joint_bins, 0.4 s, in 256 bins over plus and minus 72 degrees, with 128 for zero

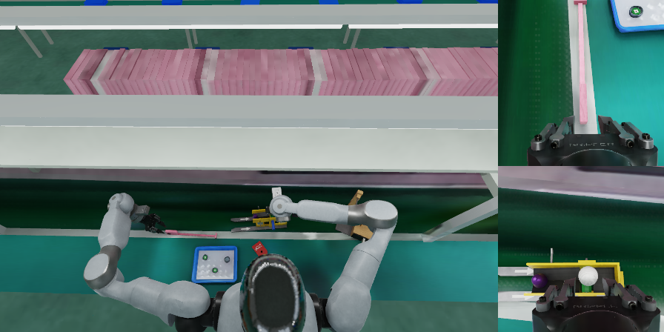R joints 25 59 -75 109 150 -13 70, 484 -54 172, 37 4 -93, 11 -99 0, 38. L joints 20 -17 32 -58 -15 -22 81, 414 523 69, -2 -41 -91, -100 5 0, 33. Camera -81 37 1383, 57 3 -82, 2 -100 -2

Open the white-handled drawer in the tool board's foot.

133 126 131 132 135 127 133 96 128 128 128 128 128 128 128 86
